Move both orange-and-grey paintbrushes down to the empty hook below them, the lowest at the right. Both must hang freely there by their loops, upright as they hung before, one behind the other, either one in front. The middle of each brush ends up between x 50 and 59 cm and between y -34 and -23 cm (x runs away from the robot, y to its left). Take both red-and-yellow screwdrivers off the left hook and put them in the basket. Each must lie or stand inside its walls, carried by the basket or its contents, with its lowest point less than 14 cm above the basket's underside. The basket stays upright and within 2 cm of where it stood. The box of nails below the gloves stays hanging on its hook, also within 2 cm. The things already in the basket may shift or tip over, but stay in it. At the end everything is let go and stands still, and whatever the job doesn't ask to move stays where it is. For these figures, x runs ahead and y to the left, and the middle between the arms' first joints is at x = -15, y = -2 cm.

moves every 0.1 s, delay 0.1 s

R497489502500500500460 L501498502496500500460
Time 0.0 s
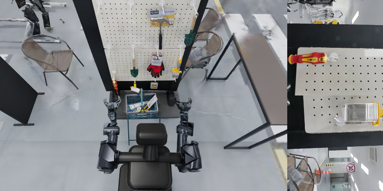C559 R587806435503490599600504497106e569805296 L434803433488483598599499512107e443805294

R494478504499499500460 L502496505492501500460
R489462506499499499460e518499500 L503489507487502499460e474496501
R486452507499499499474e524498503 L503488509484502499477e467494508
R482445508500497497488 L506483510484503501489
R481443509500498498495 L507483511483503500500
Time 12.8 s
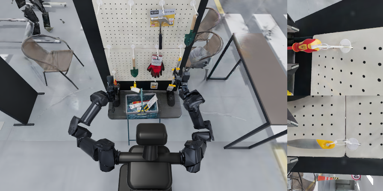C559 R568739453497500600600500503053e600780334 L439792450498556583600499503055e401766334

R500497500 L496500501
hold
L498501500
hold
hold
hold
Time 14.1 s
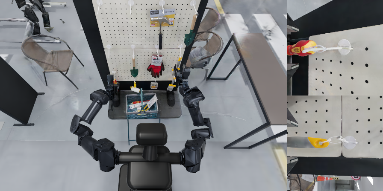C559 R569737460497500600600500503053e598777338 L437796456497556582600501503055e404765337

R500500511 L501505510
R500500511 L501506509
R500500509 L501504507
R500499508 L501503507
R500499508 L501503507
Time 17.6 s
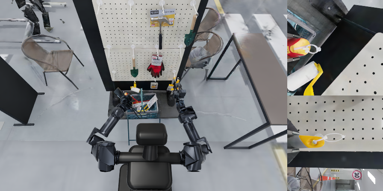C559 R572788450497499600600501503023e596794313 L469820438501568573573450546032e425792324

R500544504 L512546500497496494490
R499530504 L508531501498497496490
R499519504 L505521500498498497490
R499507503 L503509501
R499502502 L501503500
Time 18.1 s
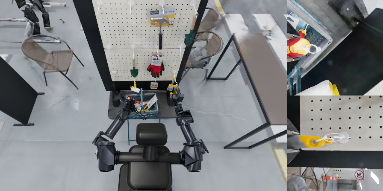C559 R573805452498500600600501502023e592796313 L473837438502571571566446552032e433796323

R499499501
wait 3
R498500506 L504508503500500499490
R498500511 L508517506499501497490
R499501513 L510525506498501496490
R500502513 L511526506498501495490
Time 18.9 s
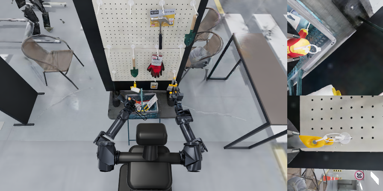C559 R572805455497500600600500503023e590796316 L475842440505571570565444552032e435796324

R500503514 L510525504498501494490
R499502514 L508522503498500494490e504496508
R499501509 L504513501498500496490e499496507
R499500508 L503510501499500498490
R499499509 L503510502500499497490
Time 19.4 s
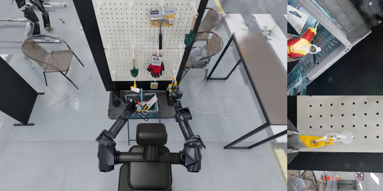C559 R572807461497500600600500503023e587794322 L480852441512572568560440553032e438795327

R499498510 L504512501499499496490
R499498507e503494509 L503509501499500497490
R499501504e504495506 L501506501499500497490
R501503503 L502506501e497496505
R502504503 L502506501500499498490e497496506
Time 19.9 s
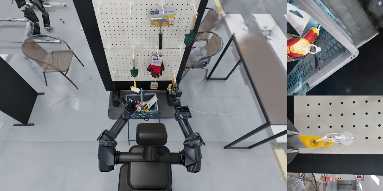C559 R572806464497500600600500503023e587793325 L481857441516572568556437554032e440795328

R501504503 L502506501500500498490
R499504502 L502506501
R500503501 L500504500
L501501500
hold
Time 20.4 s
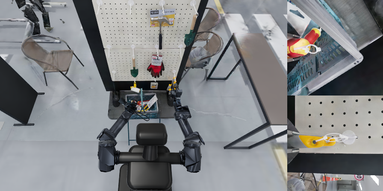C559 R572808465497500600600500503023e586792326 L482859442517572568554436554032e440794330

hold
R500501500500500500524 L500500500500500500519
R500501500500500500524 L500500500500500500519
R500500500500500500520 L500500500500500500515
R500499500500500500506
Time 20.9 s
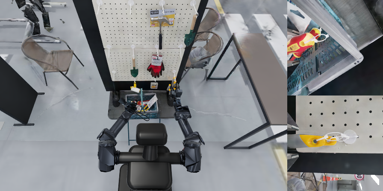C559 R572808465497500600600500503043e586792326 L482859442517572568554436554047e440794330

hold
hold
hold
R500498493 L498492492
R500497487 L496483484
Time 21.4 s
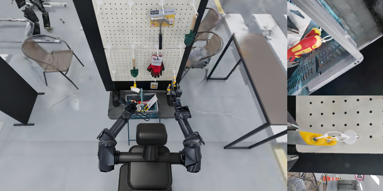C559 R572808464497500600600500503045e587792325 L482859441517572568554436554049e439794329

R502499479 L491474479
R503499474 L489468478
R504498471 L485457484
R503498470 L482451489
R503499474 L482452494
